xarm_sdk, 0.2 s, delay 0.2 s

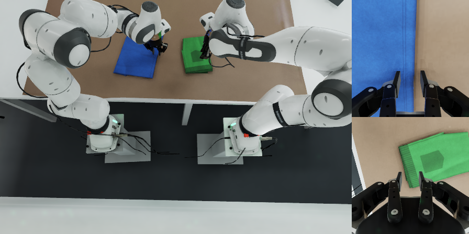R 324 -141 164, 3 21 -98, 99 -12 0, 36. L 416 111 27, 1 0 -100, -18 -98 0, 36. Camera -266 -4 1055, 27 -1 -96, 2 -100 1
right.set_servo_cartesian([324.5, -140.8, 163.9, -180.0, -12.1, 83.0])
right.set_gripper_position(352)
left.set_servo_cartesian([416.0, 111.0, 27.3, -180.0, -0.3, -10.2])
left.set_gripper_position(345)

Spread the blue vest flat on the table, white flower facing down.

right.set_servo_cartesian([324.4, -140.8, 163.9, -180.0, -12.1, 82.9])
right.set_gripper_position(355)
left.set_servo_cartesian([414.5, 112.4, 28.3, -179.5, 0.1, -10.3])
left.set_gripper_position(3)
